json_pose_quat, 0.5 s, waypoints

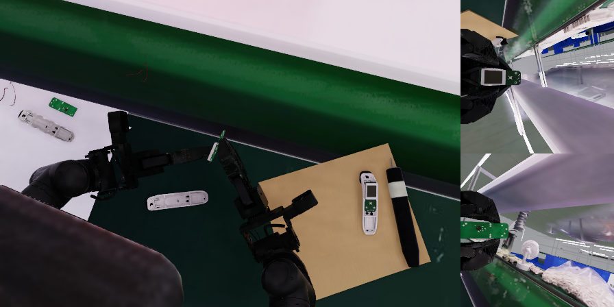R 326 4 180, 61 78 17, 31 -3 -95, 27. L 300 23 171, 56 -81 16, -26 1 97, 39. Camera 175 -85 945, 18 8 -98, 42 -91 0
{"right": {"position": [0.326, 0.004, 0.180], "rotation": [0.685, -0.630, 0.129, -0.342], "gripper": 0.027}, "left": {"position": [0.300, 0.023, 0.171], "rotation": [0.701, 0.635, 0.128, 0.299], "gripper": 0.039}}

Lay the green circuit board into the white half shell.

{"right": {"gripper": 0.000}, "left": {"position": [0.299, 0.024, 0.171], "gripper": 0.000}}
